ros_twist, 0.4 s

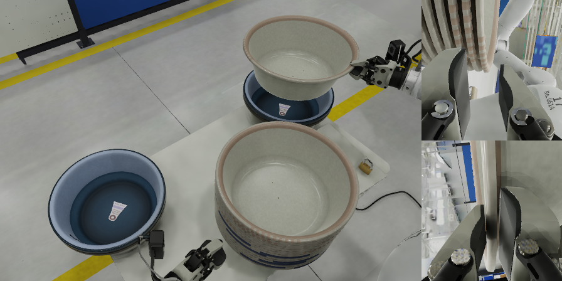R 564 -364 403, 93 34 -14, -14 -3 -99, 9. L 360 267 336, 20 -97 -12, 3 -12 99, 20. Camera 145 430 1043, 51 -35 -78, -56 -83 0

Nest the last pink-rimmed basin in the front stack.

right_twist: {linear: {x: -0.188, y: 0.148, z: 0.139}, angular: {x: 0.00, y: 0.01, z: 1.02}}
right_gripper: {position: 0.000}
left_twist: {linear: {x: -0.001, y: 0.000, z: -0.001}, angular: {x: 0.00, y: 0.00, z: 0.00}}
left_gripper: {position: 0.020}
